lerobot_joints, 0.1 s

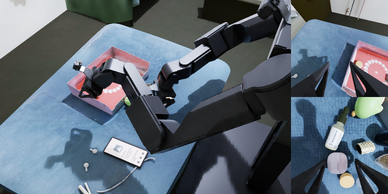R joints -41 16 77 -90 -45 -22 72, 388 19 18, 17 19 -97, 74 -67 0, 74. L joints 45 -14 -44 72 25 53 -61, 624 206 152, 66 24 -71, 34 -94 0, 54. Camera 75 741 928, 31 -59 -74, -88 -47 0
{"right_j1.pos": -41.4, "right_j2.pos": 15.9, "right_j3.pos": 77.3, "right_j4.pos": -90.0, "right_j5.pos": -45.0, "right_j6.pos": -22.5, "right_j7.pos": 72.1, "right_grip.pos": 74, "left_j1.pos": 45.1, "left_j2.pos": -14.4, "left_j3.pos": -43.5, "left_j4.pos": 72.1, "left_j5.pos": 25.5, "left_j6.pos": 53.3, "left_j7.pos": -61.3, "left_grip.pos": 54}

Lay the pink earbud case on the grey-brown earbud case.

{"right_j1.pos": -41.4, "right_j2.pos": 15.8, "right_j3.pos": 77.3, "right_j4.pos": -90.0, "right_j5.pos": -45.2, "right_j6.pos": -22.2, "right_j7.pos": 71.8, "right_grip.pos": 75, "left_j1.pos": 45.1, "left_j2.pos": -14.4, "left_j3.pos": -43.5, "left_j4.pos": 72.1, "left_j5.pos": 25.5, "left_j6.pos": 53.3, "left_j7.pos": -61.3, "left_grip.pos": 55}
